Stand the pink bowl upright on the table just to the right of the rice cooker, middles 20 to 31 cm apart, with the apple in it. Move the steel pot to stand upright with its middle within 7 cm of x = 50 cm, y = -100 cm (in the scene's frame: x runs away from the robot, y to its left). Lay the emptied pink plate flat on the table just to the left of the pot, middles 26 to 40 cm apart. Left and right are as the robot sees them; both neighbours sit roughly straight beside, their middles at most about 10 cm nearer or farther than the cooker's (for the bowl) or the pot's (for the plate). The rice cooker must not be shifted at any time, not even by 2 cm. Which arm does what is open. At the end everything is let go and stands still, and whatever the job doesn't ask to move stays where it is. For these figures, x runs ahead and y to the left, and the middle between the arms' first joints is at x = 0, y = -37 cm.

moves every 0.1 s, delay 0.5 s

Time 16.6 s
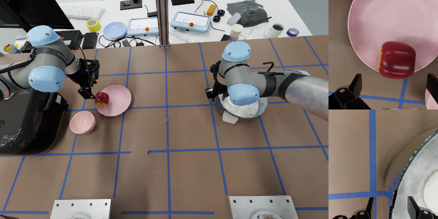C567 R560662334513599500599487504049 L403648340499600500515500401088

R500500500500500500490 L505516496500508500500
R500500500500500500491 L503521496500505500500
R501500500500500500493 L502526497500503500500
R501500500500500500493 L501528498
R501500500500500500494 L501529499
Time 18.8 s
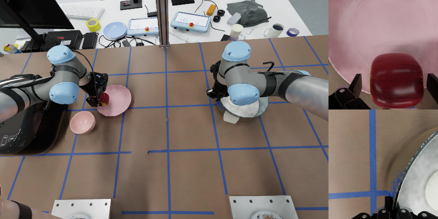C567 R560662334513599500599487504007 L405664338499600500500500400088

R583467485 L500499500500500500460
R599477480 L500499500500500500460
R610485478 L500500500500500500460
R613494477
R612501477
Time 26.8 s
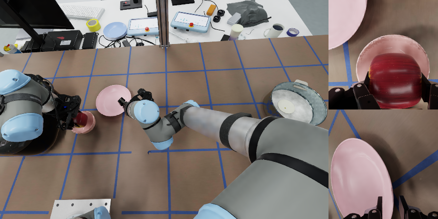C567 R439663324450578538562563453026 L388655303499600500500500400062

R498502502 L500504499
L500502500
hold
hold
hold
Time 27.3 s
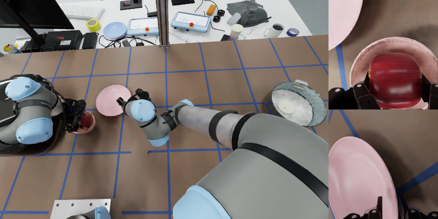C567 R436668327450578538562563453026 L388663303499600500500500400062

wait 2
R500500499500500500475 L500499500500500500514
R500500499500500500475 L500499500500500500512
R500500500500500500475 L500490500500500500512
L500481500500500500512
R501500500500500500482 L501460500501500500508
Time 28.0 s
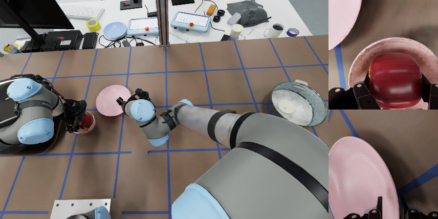C567 R435669327450578538562563453026 L388663303499600500500500400062

R501501500500500500493 L502442499
R501501500500500500493 L506428497
R501501500500500500494 L509418495
L511422494
L511428493
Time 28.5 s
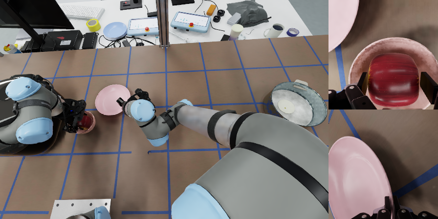C567 R435669327450578539562563453007 L388662303500600499500499400074

L509443494
L507456495
L505471497
L503483498
L502491499
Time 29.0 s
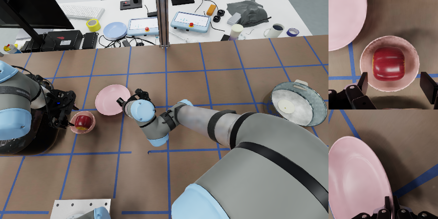C567 R435669327450577539561563453007 L390642302500600500500500400074

L501495500
L501497500
L500498500
hold
hold
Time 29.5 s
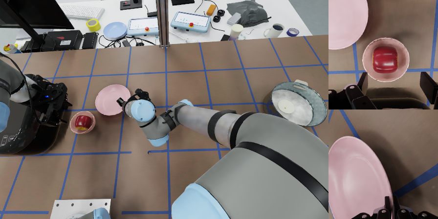C567 R435669327450577539561563453007 L392629301500600500500500400074

hold
hold
hold
R502492500
R504483499501500502494
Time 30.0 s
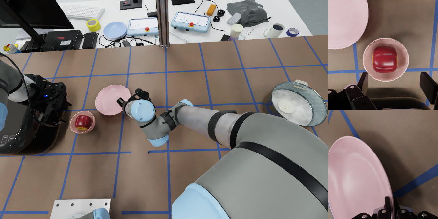C567 R435669327450577538562563453007 L392628301500600500500500400074

R519473498503500504494
R533464496505500506494
R557461494506500507494
R577462492506500507500
R593470490505500506500
R604478488504500504500
R610486487503500503496
R614491486
R615493486
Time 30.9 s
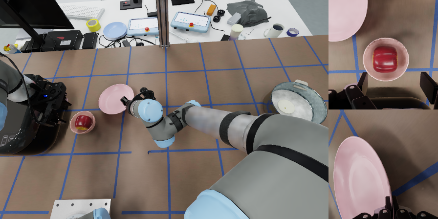C567 R443662326447575540559566454005 L392628301500600500500500400074

R616494485
R616495485
R616495485
R615495486
R615496486
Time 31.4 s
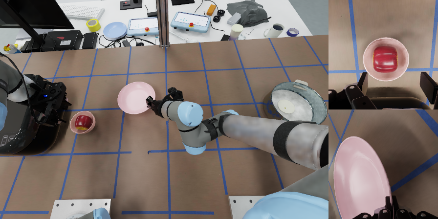C567 R474657324445572543556570456005 L392628301500600500500500400074

R615496486
R616496486
R616496486
R616496486
R612500486
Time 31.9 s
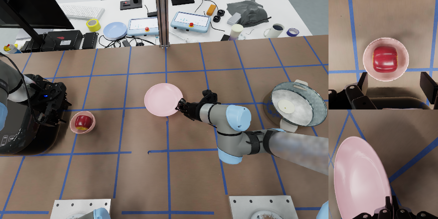C567 R510657320444571543556570456005 L392628301500600500500500400074

R609503487
R595513488
R582521490
R563526492
R547528494
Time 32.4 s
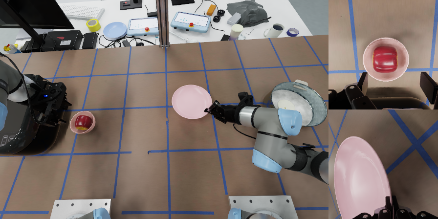C567 R545657316444571542556570456005 L392628301500600500500500400074

R531526497
R519523499
R511516500
R506510501
R503505501
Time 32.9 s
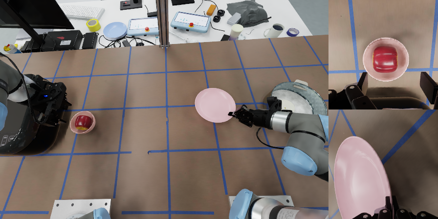C567 R573661313444571543556571456005 L392628301500600500500500400074

R502502501
hold
hold
hold
hold
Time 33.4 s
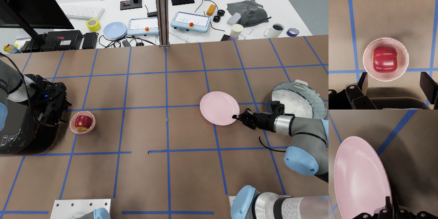C567 R579668312444571543556571456005 L392628301500600500500500400074

hold
R500499500500500500522
R500499500500500500522
R505493496500500500522
R509487492500500500522
R518471486500500500517
R524457481
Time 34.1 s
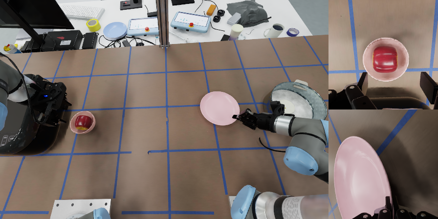C567 R579668313444570543556571457005 L392628301500600500500500400074

R524442481
R521430484
R516430487
R511433490
R508446492
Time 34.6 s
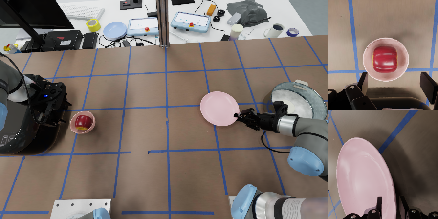C567 R581665311444570543556571457027 L392628301500600500500500400074

R505458494
R503473496
R502484498
R501491499
R501496499
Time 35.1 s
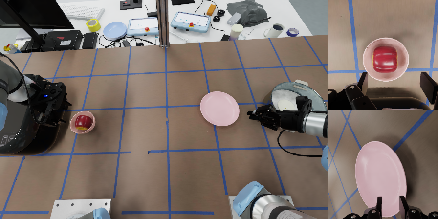C567 R587646307444570543556571457027 L392628301500600500500500400074

R501498500
hold
hold
hold
hold
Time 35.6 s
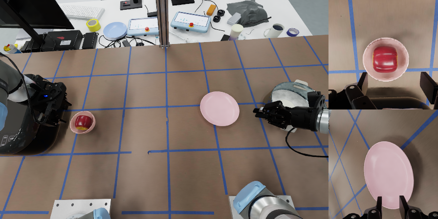C567 R588638306444570543556571457027 L392628301500600500500500400074

hold
hold
hold
hold
hold
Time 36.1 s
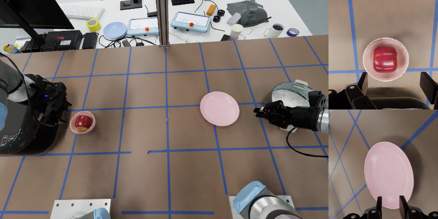C567 R588638306444570543556571457027 L392628301500600500500500400074

hold
hold
hold
hold
hold
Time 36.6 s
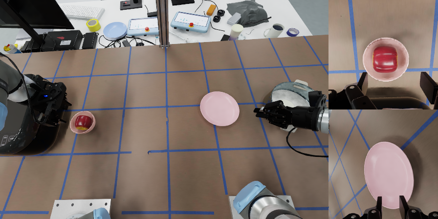C567 R589638306444570543556571457027 L392628301500600500500500400074

hold
hold
hold
hold
hold
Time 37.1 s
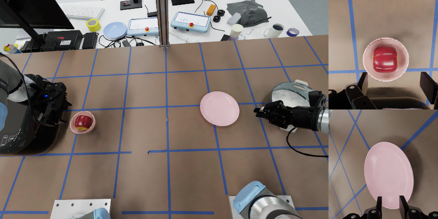C567 R589638306444571543556571457027 L392628301500600500500500400074

done
